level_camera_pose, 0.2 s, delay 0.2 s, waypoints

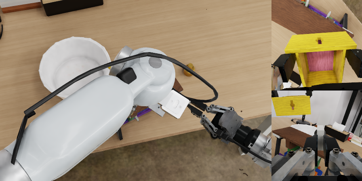R 133 788 364, -81 2 58, 57 -22 79, 10. L -8 766 373, -9 93 35, -51 26 -82, 75. Camera 1010, 0 89 45, 100 0 0
R533697341419502558557478579010 L498692343491593535449526418075

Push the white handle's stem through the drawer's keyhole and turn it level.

R515692335416496554553475581000 L498692343491593536449526418034
